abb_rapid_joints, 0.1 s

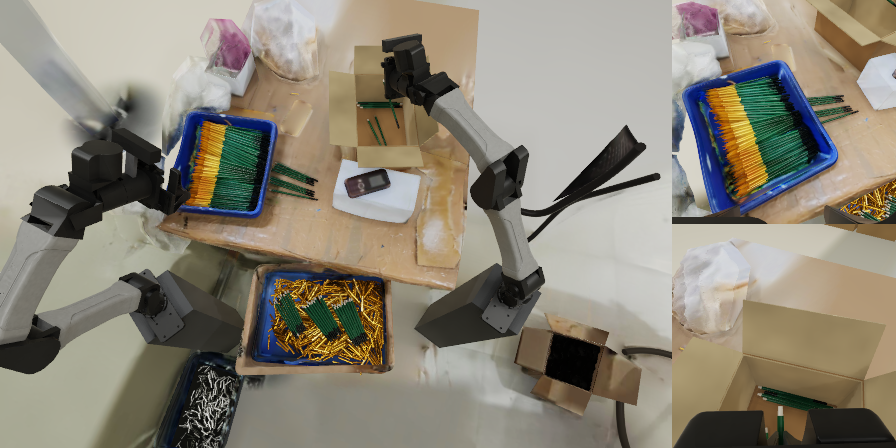R joints -19 141 142 -36 13 11, 560 -163 184, 80 24 -56, 26 -96 -3, 4. L joints 25 55 70 -56 4 3, 212 354 265, 63 -40 -66, -54 -84 0, 73. Camera -164 3 1000, 36 -1 -93, -2 -100 1
T_ROB_R: MoveAbsJ [-19.1,140.5,141.6,-36.1,12.6,11.0], vmax, fine, tool0;
T_ROB_R: g_MoveTo 3.6;
T_ROB_L: MoveAbsJ [24.9,55.4,69.8,-56.2,3.8,3.3], vmax, fine, tool0;
T_ROB_L: g_MoveTo 73.4;

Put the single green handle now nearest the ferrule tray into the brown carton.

T_ROB_R: MoveAbsJ [-19.7,141.4,140.8,-36.2,13.1,12.2], vmax, fine, tool0;
T_ROB_R: g_MoveTo 0.0;
T_ROB_L: g_MoveTo 73.8;
